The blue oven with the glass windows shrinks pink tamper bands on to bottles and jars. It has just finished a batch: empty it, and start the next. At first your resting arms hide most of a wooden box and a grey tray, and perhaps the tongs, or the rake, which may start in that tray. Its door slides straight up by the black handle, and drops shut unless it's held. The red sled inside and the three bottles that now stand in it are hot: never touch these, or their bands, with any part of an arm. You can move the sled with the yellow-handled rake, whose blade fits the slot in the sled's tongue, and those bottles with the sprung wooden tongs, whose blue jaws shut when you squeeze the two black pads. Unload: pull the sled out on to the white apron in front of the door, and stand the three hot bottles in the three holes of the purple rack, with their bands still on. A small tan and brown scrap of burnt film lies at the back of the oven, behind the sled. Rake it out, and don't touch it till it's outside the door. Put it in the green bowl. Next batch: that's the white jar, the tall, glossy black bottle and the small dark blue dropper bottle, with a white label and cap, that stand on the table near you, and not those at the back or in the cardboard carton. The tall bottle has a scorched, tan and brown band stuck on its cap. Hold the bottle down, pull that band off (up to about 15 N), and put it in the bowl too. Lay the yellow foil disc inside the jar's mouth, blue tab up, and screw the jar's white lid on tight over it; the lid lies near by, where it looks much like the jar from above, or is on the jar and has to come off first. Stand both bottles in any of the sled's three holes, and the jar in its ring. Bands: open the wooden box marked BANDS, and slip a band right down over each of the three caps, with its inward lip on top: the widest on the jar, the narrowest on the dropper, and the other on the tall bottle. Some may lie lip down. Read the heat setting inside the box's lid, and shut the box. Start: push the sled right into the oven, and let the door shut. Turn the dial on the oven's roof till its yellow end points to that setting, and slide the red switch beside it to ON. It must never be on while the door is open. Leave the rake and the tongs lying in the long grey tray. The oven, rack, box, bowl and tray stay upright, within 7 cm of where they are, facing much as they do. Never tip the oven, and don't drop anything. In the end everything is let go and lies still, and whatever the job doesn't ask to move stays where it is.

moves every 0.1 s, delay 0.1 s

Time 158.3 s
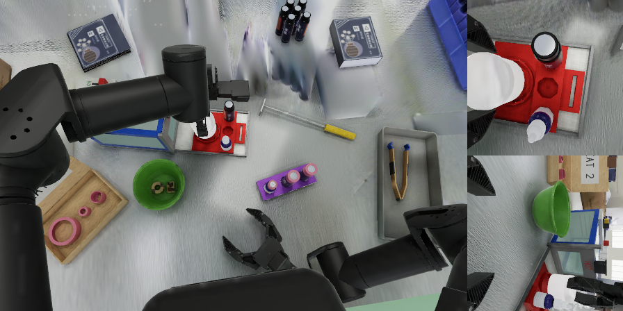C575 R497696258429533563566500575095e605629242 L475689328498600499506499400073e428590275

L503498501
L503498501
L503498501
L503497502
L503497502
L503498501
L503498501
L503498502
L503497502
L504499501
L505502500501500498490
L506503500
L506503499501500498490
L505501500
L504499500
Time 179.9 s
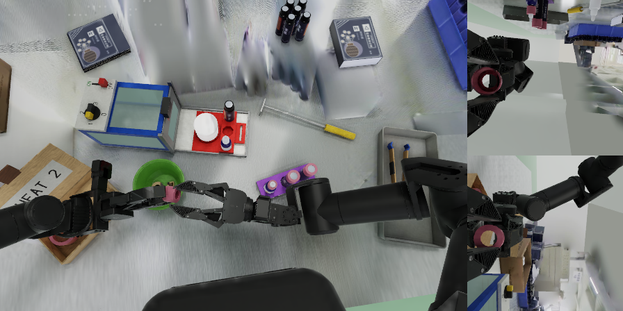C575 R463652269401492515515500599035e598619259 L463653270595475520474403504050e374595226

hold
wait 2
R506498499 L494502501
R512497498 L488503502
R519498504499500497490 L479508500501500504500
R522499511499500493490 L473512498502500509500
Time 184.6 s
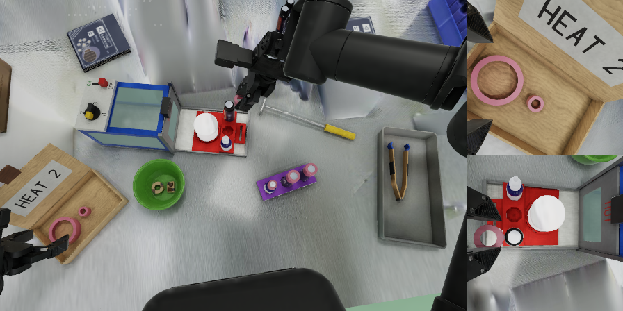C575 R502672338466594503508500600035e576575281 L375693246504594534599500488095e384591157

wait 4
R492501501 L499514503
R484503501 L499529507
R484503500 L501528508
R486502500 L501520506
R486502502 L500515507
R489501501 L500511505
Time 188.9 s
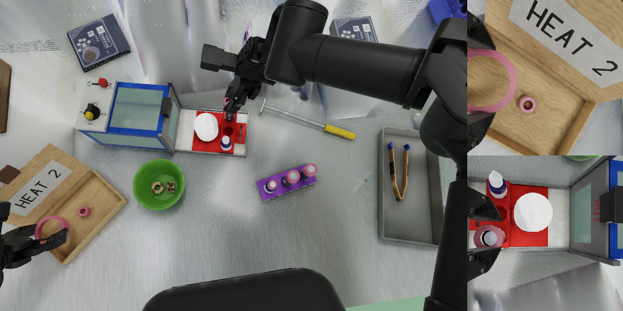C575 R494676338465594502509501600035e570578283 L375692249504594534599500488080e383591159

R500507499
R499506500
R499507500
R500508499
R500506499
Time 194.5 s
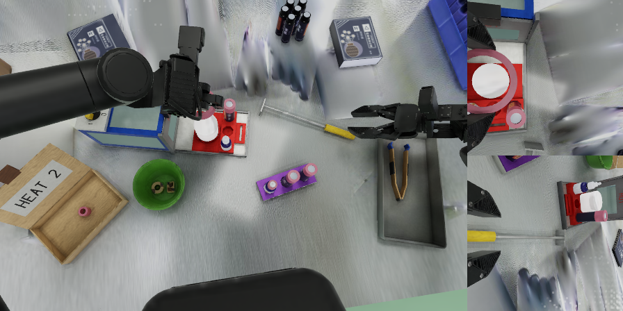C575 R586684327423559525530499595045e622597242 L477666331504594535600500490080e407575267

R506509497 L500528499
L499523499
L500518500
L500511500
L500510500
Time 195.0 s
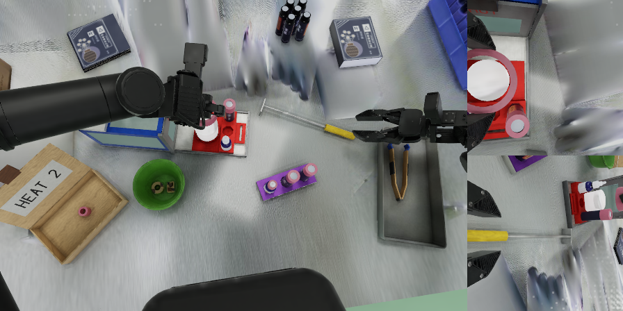C575 R588686326423559525531500595045e621601243 L477675331504594534600500491079e409580269

L499509501
L499510500
L500509500
L500508500500499500490
L500508500
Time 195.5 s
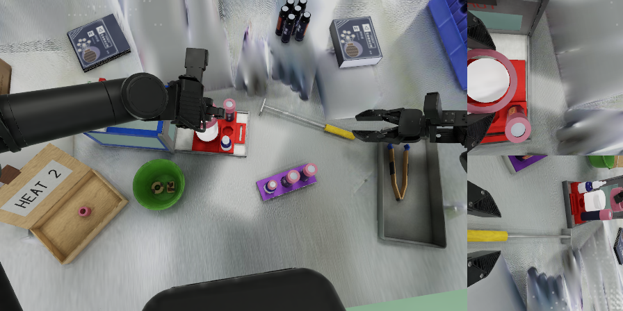C575 R588686326423559525531500595045e621601243 L477679331504594534600499491079e410582269

L500508500
L500506500
L500503500
hold
hold
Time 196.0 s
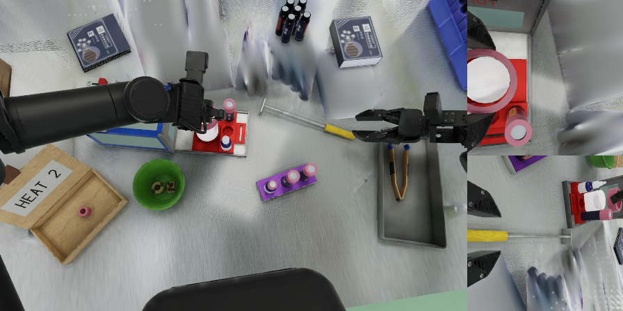C575 R588686326423559525531500595045e621601243 L477681331504594534600499491079e409584269

L499503497504500500490
L498505494508500499490
L496508489508500498490
L497509488508500497490
L498510492505500498490
L498513494
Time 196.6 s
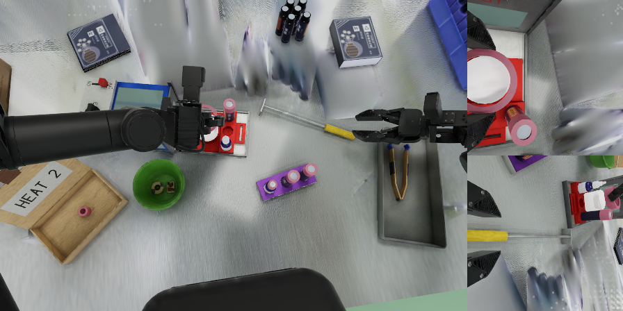C575 R588686326423559525531500595045e621601243 L476684328507588547600497491079e405587266

L499511499
L499510500
L500507502
L500504503
L501503504
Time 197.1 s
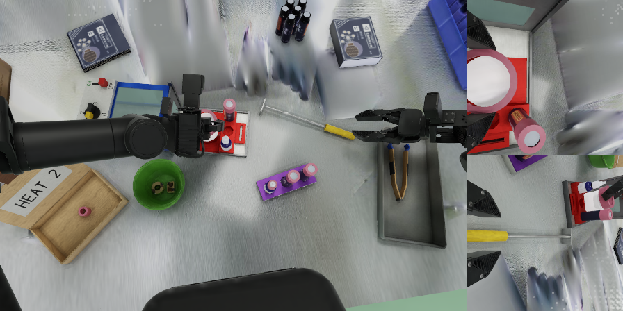C575 R588686326423559525531500595045e621601243 L476688329506588547600497492079e405589266

L501503503
L501505501497500501490
L500506501495500502490
L501506501494500502490
L499507500493500502490
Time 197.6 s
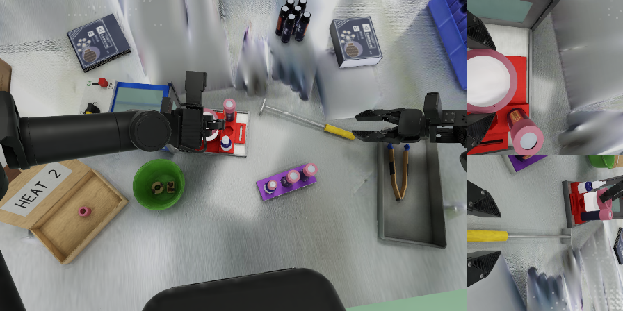C575 R588686326423559525531500595045e621601243 L477690329506590543600498491079e408589267

L497509499493500503490
L495510498494500503490
L495508498497500502490
hold
hold
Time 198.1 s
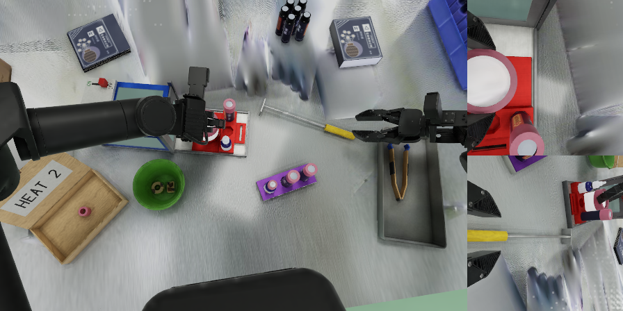C575 R588686326423559525531500595045e620601243 L476693329503594535600500492080e411589269

hold
R494513501 L500503500
R489526503500501500500 L500506500
R485535502 L500505500500500500514
R486537501 L500502500500500500512
R492525500 L500500500500500500509
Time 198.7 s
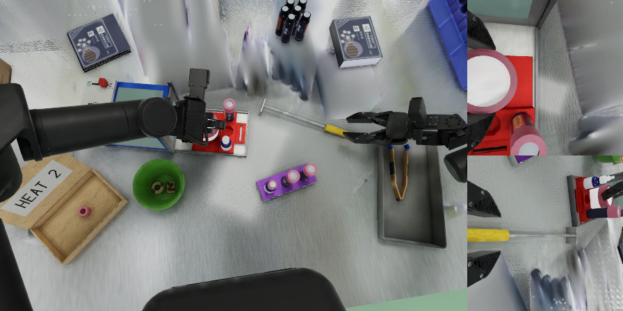C575 R583695328423559526532499595045e616607246 L476694329503594535600500491084e412590270

R496517499
R500514501
R497516500 L500493500
R497514499 L500486500
R499508499500501500460 L500475494
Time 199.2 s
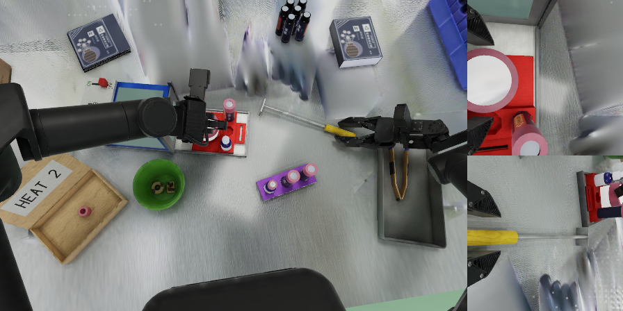C575 R581704328423559526532500595045e610616249 L476693328503594535600500491090e411589269

R500503500500501500460 L501467488501501500500
R501500500500500500464 L502471488
R501500500500500500481 L502474484500501499460
R501500500500500500481 L502474478500502499460
R500500500500500500481 L503474476501502500461
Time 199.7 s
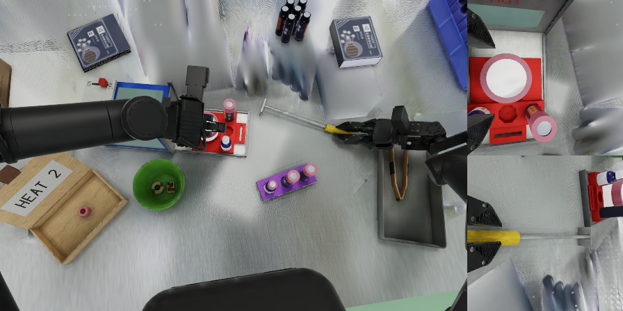C575 R581705328423559526532500595020e608617249 L477680320504594534599500489064e405583266

L500475475501502500480
L498476472500503499492
L497482480
L493486482500502500500
L488487478500502500500
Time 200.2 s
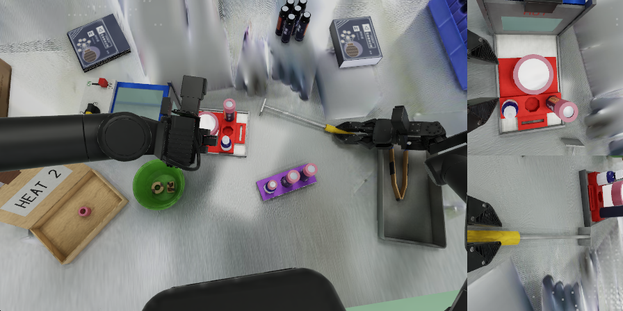C575 R581705328423559526532500595020e609616249 L476671308505594534599500485045e397579260

R500492500 L481492477501503500500
R500484500 L477498478501503500500
R502471501 L477501481500502500500
R501462502 L481501485499502500500
R500458503 L482501487500502500500
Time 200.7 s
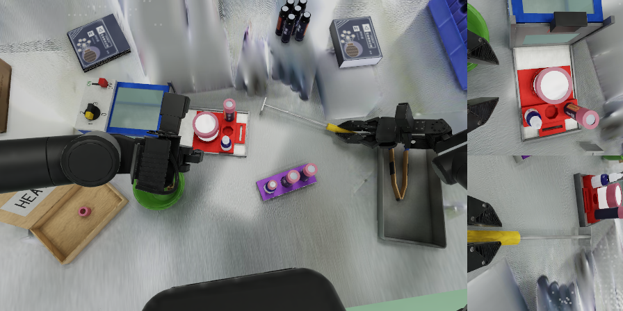C575 R581699327424560525532501595020e614610247 L467669298507594534598500480045e388578251

R500472504 L477502483500503500500
R500488503 L472503478500503500500
L472502479500503500500
L473502478500503500500
L471502478500503500500
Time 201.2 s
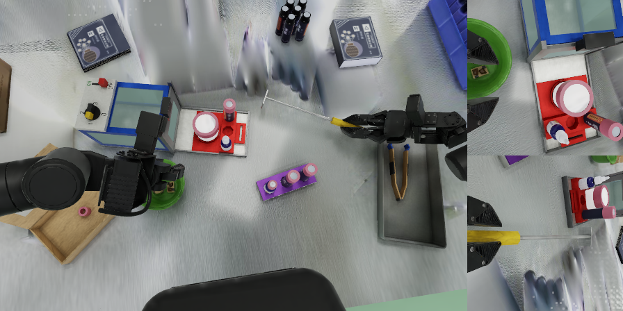C575 R581691328424559526532500595020e619602244 L456671289509594534597500475045e378580237

L472503479500503500500
L472504481500502500500
L470505481500503500500
L471505483
L470505485500502500500
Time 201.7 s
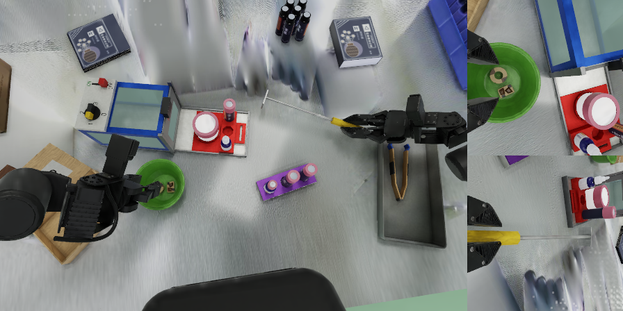C575 R581691328424559526532500595020e619602244 L441673278510594533595501469045e371583217

L469507486500503499500
L469507488500503500500
L468507491500502500500
L467508493501502500500
L467508493501502500500
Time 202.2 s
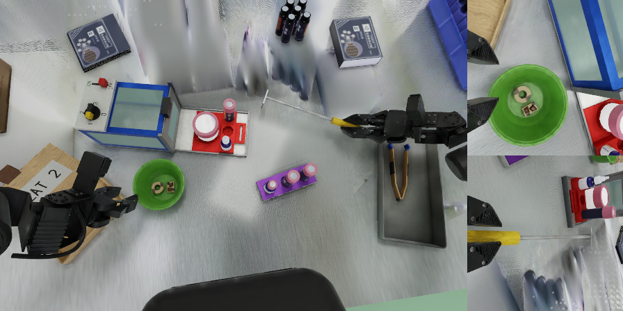C575 R581691328424559526532500595020e619602244 L426678271513594532593500462045e369588197

L467508492500502500500
L465509493500502500500
L467509493500502500500
L467510491500502501500e509510472
L466510491500502501500e509507472
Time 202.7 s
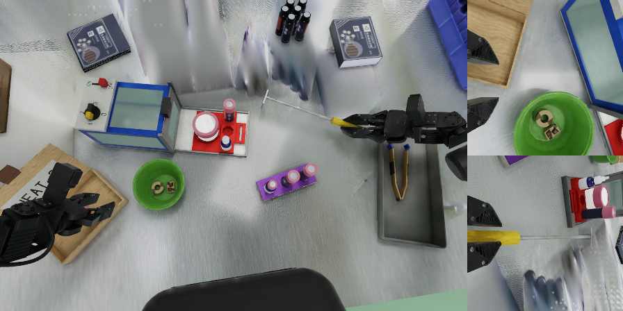C575 R581691328424559526532500595020e619602244 L408683266515594531590501456045e373591181

L469510491500502500500
L469510491500502500500
L470510490500502500500
L474509491500502500500
L479508492
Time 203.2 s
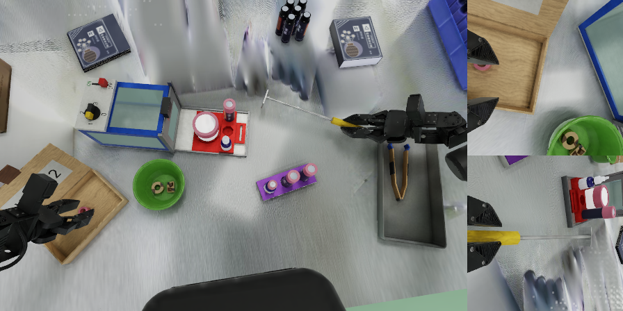C575 R581691328424559526532500595020e619602244 L395688263516594530587500452045e376591172

L487504495
L489503497500500500500
L489502498
L488503497500501500500
L490502497
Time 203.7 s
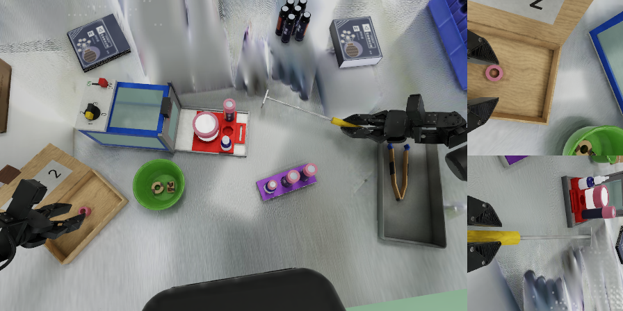C575 R581691328424559526532500595020e619602244 L389690260517594530587500450045e376589170

L491502498
L491502498
L492502498
L492502498500500500500
L495501499
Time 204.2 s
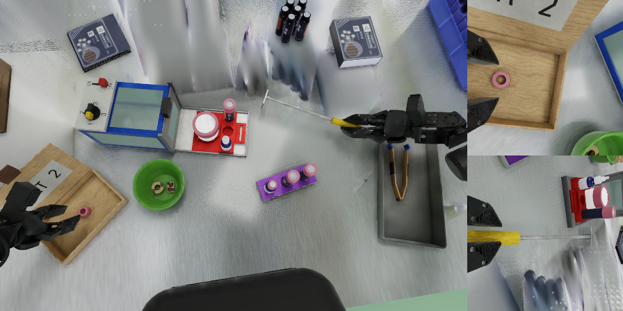C575 R581691328424559526532500595020e619602244 L385691259518594530586500449045e376589169

L497500499
hold
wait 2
L501514504
L504528508
L506525505
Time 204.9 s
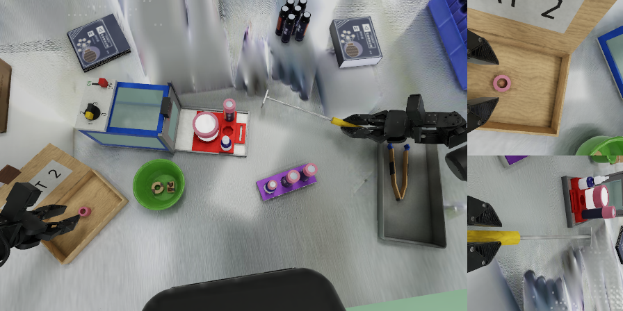C575 R581691328424559526532500595020e619602244 L385695260517594530586500449045e376589171

L505517504
L503515505
L503514505
L502512504
L502507503500501500492
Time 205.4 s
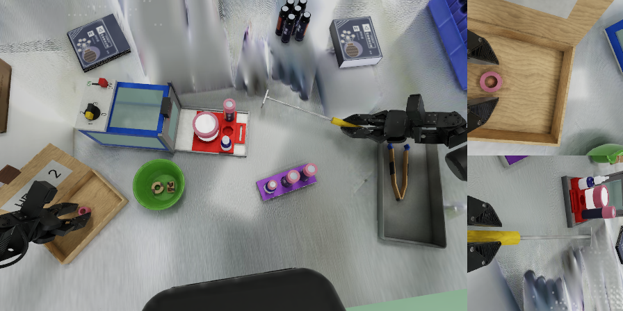C575 R581691328424559526532500595020e619602244 L386704262518594530586500449045e373591177

L501502501500501500492
L500500501500500501484
L500500501500500500484
L501500501500500500484
L501500501500500500484
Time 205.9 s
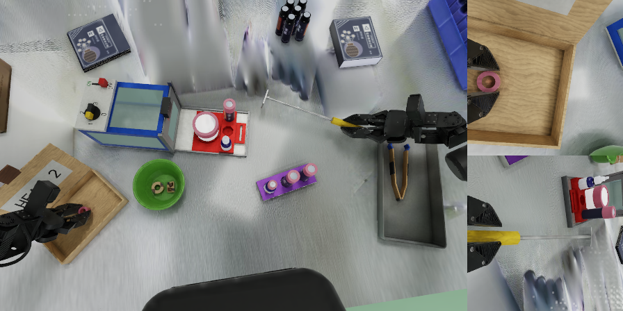C575 R581691328424559526532500595020e619602244 L387705262518594530586500449027e373591179

L500500501500500500484
L500500501500500500492
L500500501500500500492
L501493501500500500492
L501486501
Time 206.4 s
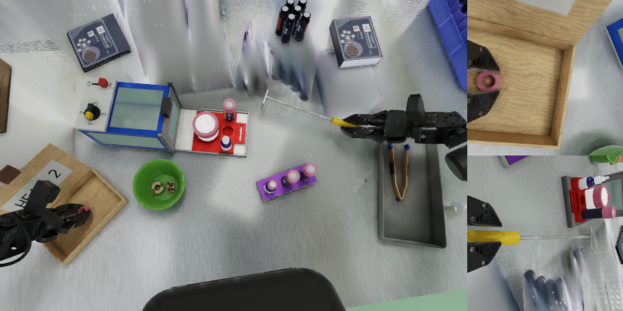C575 R581691328424559526532500595020e619602244 L387704262518594529586500449027e373591178

L500468502
L499455501
L499468504
L499488504
hold
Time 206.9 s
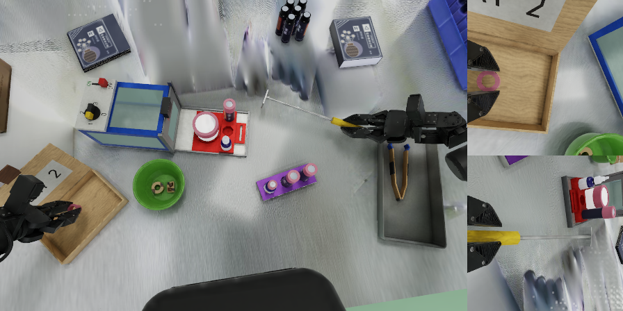C575 R581691328424559526532500595020e619602244 L387691263518594530586500449027e375590173

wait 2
L518487507500498500490
L536475514500496500490
L547467523502498500490
L546466524502498501490
L545467523501497501490
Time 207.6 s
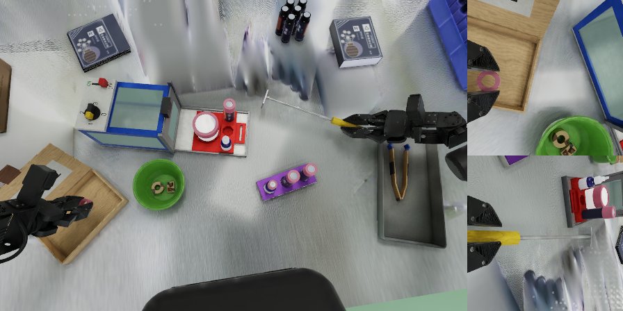C575 R581691328424559526532500595020e619602244 L400683267516594529589499455027e373591179

L544467523501498500490
L543468523501498500490
L542469522501497501490
L543470520501496501490
L543471519501496501490
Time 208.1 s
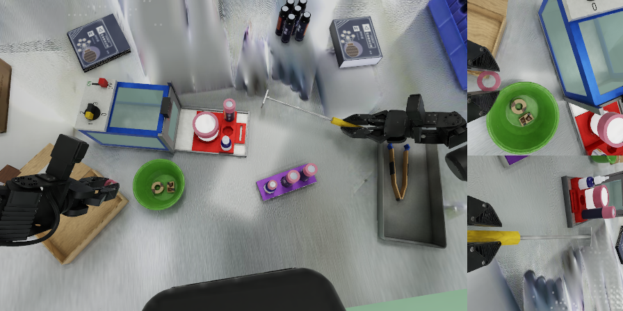C575 R581691328424559526532500595020e619602244 L425665278513594531592500462027e369585202

L539477517501497500490
L534483515500498500490
L525489511
L526496511501498501490
L530502513501496501490
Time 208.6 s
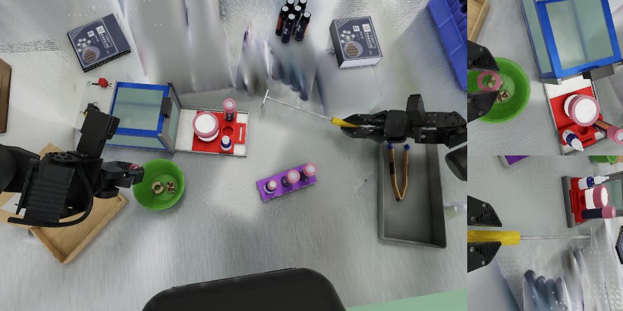C575 R581691328424559526532500595020e619602244 L441657286511594533595500467027e372577221

L533505510499497500490
L532508510499496500490
L532510511500496501490
L530511509499497501490e522490538
L530510510499496500490e524492537
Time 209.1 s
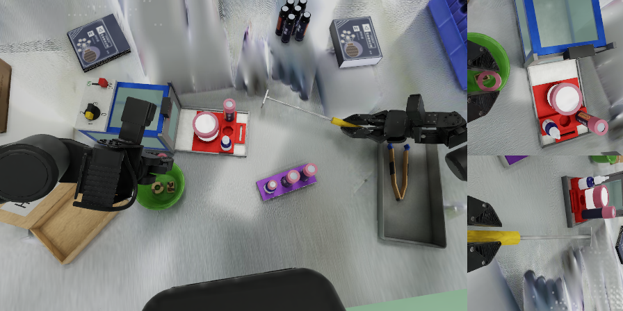C575 R581691328424559526532500595020e619602244 L456660291509594534596500474027e379573238

L530510512500496500490
L529510510500496501490
L530510511500496501490
L533510512500496500490
L531510511499497500490
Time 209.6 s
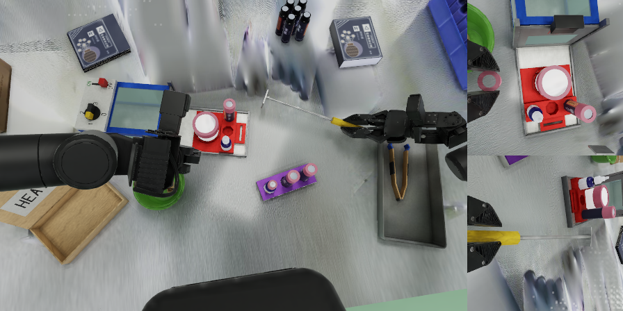C575 R581691328424559526532500595020e619602244 L471664298506594534598500482027e391572254

L531510511499496500490
L530509512500496500490
L529508510500497500490
L518505507
L514505506500498500490
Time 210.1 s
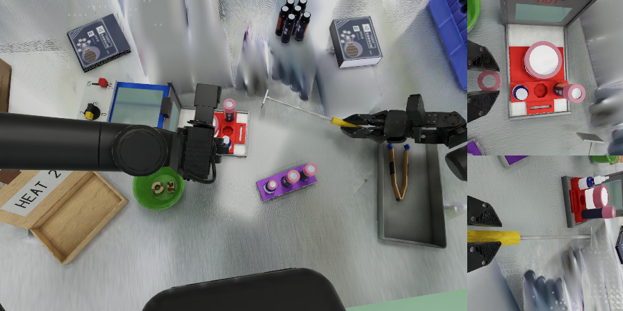C575 R581691328424559526532500595020e619602244 L486669303504594534599500487027e405575266

L513505506500497500490
L514505504
L512504504500499500490
L508503503
L504505501
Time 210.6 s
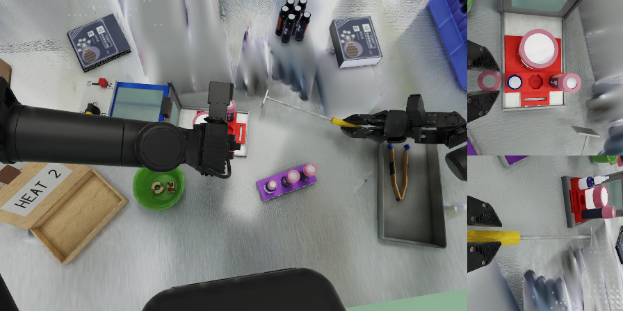C575 R581691328424559526532500595020e619602244 L491671306503594534600500490027e411577270

L502507501
L501508501
L501508500
L501508500
L501506500
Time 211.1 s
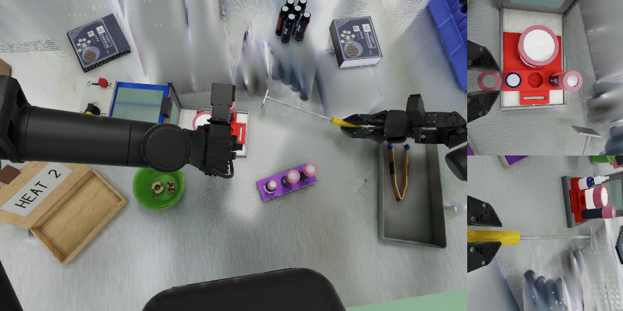C575 R581691328424559526532500595020e619602244 L492674306503594534600500491027e412579270

L500503500
hold
hold
L500501505
L500501510
L500501513
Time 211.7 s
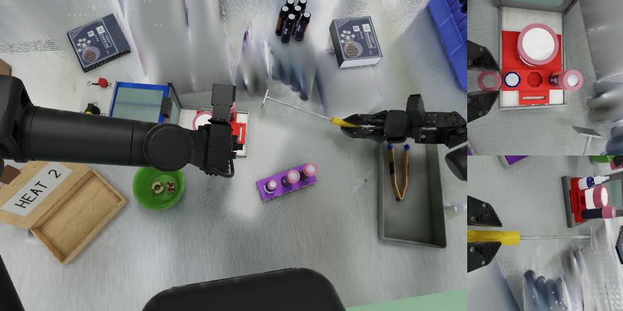C575 R581691328424559526532500595020e619602244 L492675308503594534600500491027e413579271

L501501513
L501500514
L500499514501499500490
L500502509
L501506503
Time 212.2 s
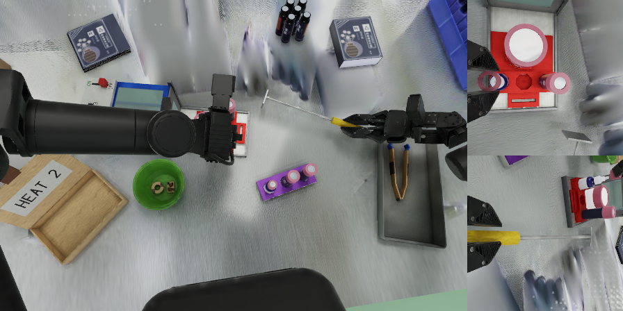C575 R581691328424559526532500595020e619602244 L492675313503594535600500492027e415579271

L501509500
L500510500
L500510500
L500510500
L500510499
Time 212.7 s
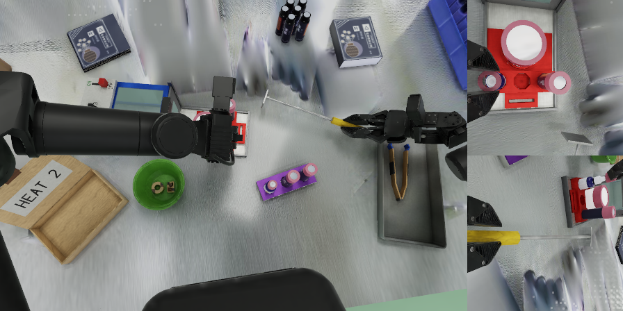C575 R581691328424559526532500595020e619602244 L492679314503594535600500492027e415581272

L500510500
L500509500
L500509500
L500506500
L500506500
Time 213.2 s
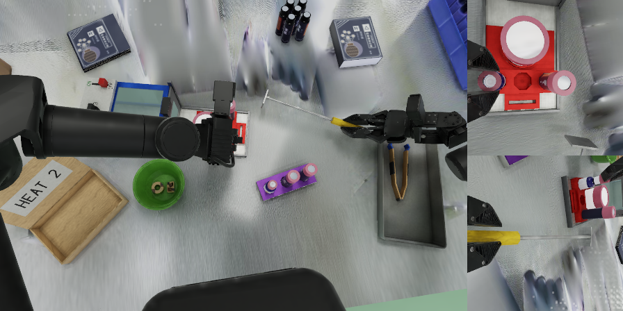C575 R581691328424559526532500595020e619602244 L492683314503594535600500492027e416583272

L500507500
L499507499
L498507497
L498507496
L497506495
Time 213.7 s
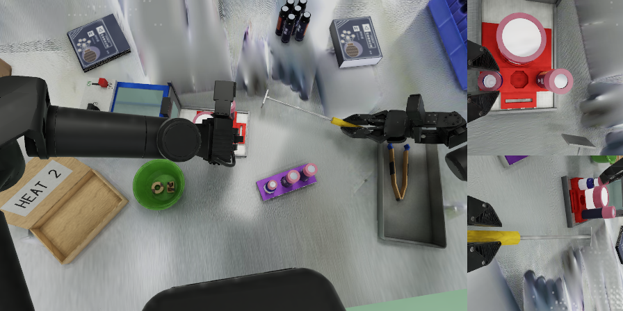C575 R581691328424559526532500595020e619602244 L492684315504593536600499492027e417584272

L498503497
hold
hold
R500494494501495498490 L500503500
R501487487502491496490 L500506500
R502487482503487495490 L500505500500500500514
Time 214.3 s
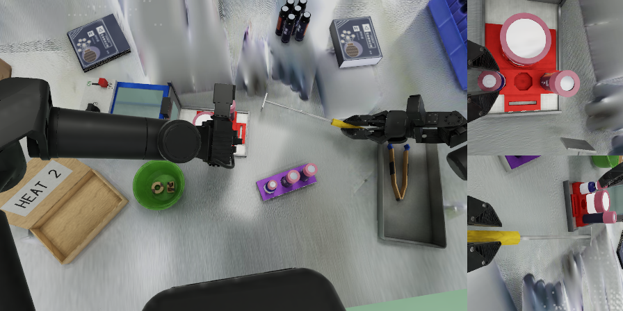C575 R581689326424560523528499596020e620601244 L492686314503594535600500492027e417585272

R501490479504484494490 L500503499500500500512
R493499486503488495490 L501501500500500500510
R485504495501493497490
R481506499500497499490 L501496500
R482505502 L500492500
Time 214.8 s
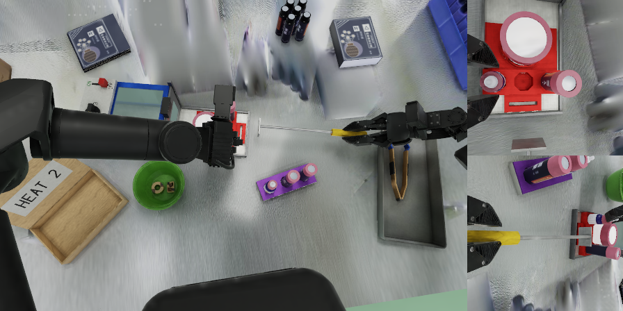C575 R578688319425565511509493599020e621598243 L492687314503594534600500492038e417585272

R485505502 L500484501
R484506502 L500479502
R490504501 L494472500
R495502500 L487467498500501500500
L485467498500502500500
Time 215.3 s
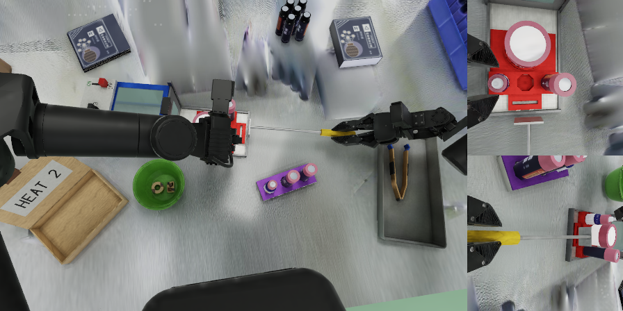C575 R572690320425565511508493599020e620599245 L489677312503594533600500491038e413580270

L480471498500503500500
L473476496500503501500
L469477496500502501500
L481486497
L480486498500502500500
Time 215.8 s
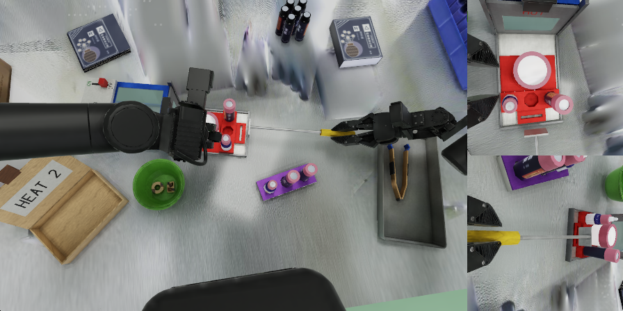C575 R572690320425565511508493599020e620599245 L479666310503594533599501487038e402572264

L475483494499503500500
L468478496499502501500
L481485497
L481485498500502500500
L475483494499503500500
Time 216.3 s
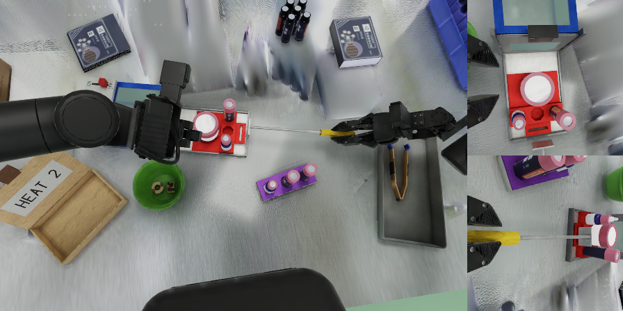C575 R572690320425565511508493599020e620599245 L467659306504595530598502481038e393567255

L469478496500502500500
L481485498
L481485497500502500500
L475483493499503501500
L469478496499502501500
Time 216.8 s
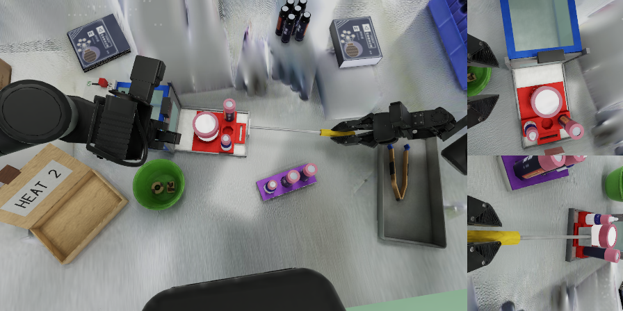C575 R572690320425565511508493599020e620599245 L456651303505596529597502477038e386565246

L480485499
L480485499500501500500
L475483494499503500500
L469478496500502500500
L481485499
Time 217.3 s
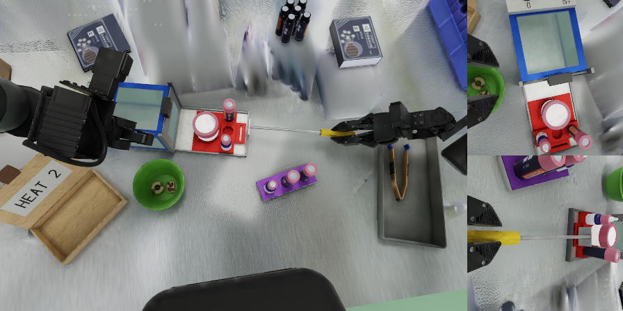C575 R572690320425565511508493599020e620599245 L444643300505596526596503472038e380564237

L480486499500501500500
L474483495499503501500
L469479496500503501500
L468482495500503501500
L467485495499503500500
